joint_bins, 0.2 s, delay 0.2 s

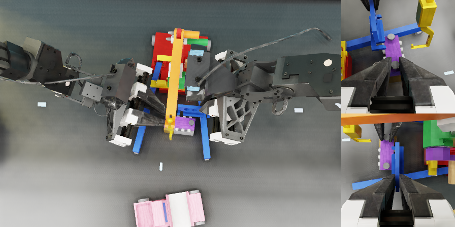R joints -4 -1 36 8 26 -12, 59 -55 94, 3 50 -86, 100 -7 -1, 4. L joints 19 21 47 41 -47 -15, 46 14 55, -20 -88 -42, -97 22 0, 9. Camera -149 -10 780, 27 2 -96, 3 -100 -1

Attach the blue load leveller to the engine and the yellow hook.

128 128 128 128 128 128 0 128 127 129 128 128 128 110
